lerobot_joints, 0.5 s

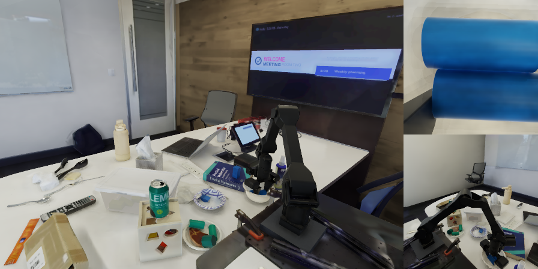R joints -46 142 77 -28 -1 -35, 264 -271 33, -1 4 -100, -19 -98 -3, 56. Camera -179 566 636, 68 -65 -33, -68 -73 4
{"j1.pos": -46.0, "j2.pos": 141.5, "j3.pos": 77.4, "j4.pos": -27.7, "j5.pos": -0.8, "j6.pos": -35.2, "grip.pos": 65}

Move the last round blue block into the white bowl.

{"j1.pos": -45.9, "j2.pos": 141.3, "j3.pos": 77.0, "j4.pos": -27.4, "j5.pos": -0.3, "j6.pos": -35.1, "grip.pos": 84}
